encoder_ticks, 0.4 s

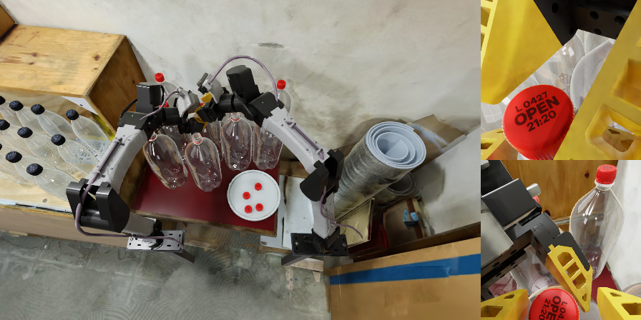R joints 42 117 124 -35 -27 -13, 373 130 346, 28 87 -41, 95 -31 0, 47. L joints -8 84 76 -30 51 36, 364 131 307, 40 -83 -38, -92 -39 -10, 52. Camera -145 -4 913, 49 0 -87, 2 -100 1
2530,3379,3460,1651,1744,1898,47,1957,2999,2918,1709,2627,2463,52

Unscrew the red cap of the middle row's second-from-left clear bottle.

2533,3365,3455,1653,1744,1900,46,1956,3005,2920,1699,2622,2463,50
